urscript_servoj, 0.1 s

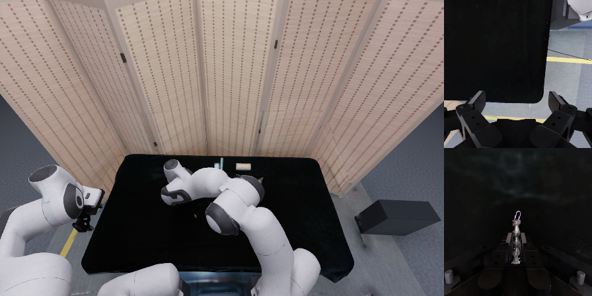R joints 39 41 5 -98 -5 140 8, 493 211 48, 2 1 -100, -11 -99 -1, 10. L joints 15 -41 25 -147 19 108 73, 251 497 338, -2 2 -100, -100 0 2, 85. Camera -70 -21 1140, 65 -2 -76, -3 -100 0
servoj([0.6778, 0.7163, 0.0797, -1.7179, -0.0930, 2.4461, 0.1375]) # right
rq_move(226) # right
servoj([0.2542, -0.7110, 0.4292, -2.5741, 0.3230, 1.8913, 1.2725]) # left
rq_move(0) # left

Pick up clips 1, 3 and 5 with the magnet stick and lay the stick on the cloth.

servoj([0.6892, 0.7336, 0.0722, -1.7109, -0.1007, 2.4560, 0.1532]) # right
rq_move(255) # right
